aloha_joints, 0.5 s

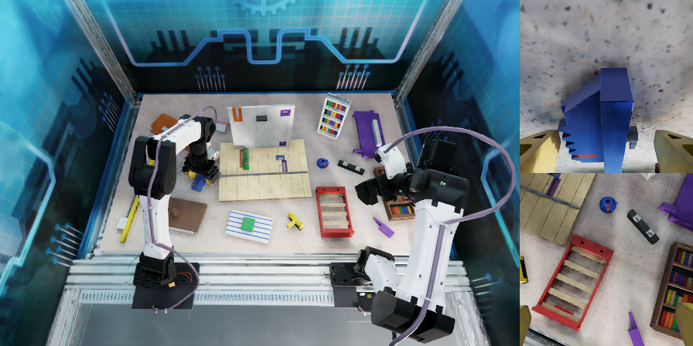R joints -20 54 68 -78 -24 -38, 199 -305 252, 52 24 -82, 42 -91 0, 93. L joints -13 124 90 -72 -1 8, 330 228 21, -27 9 -96, -36 -93 2, 61. Camera -152 -7 942, 48 2 -88, 0 -100 -2
[-0.231, 2.171, 1.575, -1.257, -0.015, 0.135, 0.66, -0.352, 0.942, 1.190, -1.360, -0.416, -0.672, 1.00]

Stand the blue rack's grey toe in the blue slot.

[-0.227, 2.174, 1.561, -1.222, -0.028, 0.126, 0.67, -0.352, 0.942, 1.190, -1.360, -0.416, -0.672, 1.00]
